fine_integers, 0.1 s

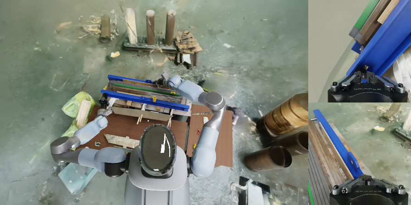R 715 52 625, 47 56 -68, 76 -64 0, 0. L 604 468 593, 97 12 -19, -10 -51 -85, 14. Camera -101 0 1794, 46 3 -88, 4 -100 -2
71480,5215,62504,-23634,-11018,-10347,0,60411,46806,59275,-17860,8955,-13738,1420

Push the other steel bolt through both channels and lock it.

70431,4947,60559,-23852,-11200,-9823,0,60397,46825,59278,-17851,8961,-13733,0
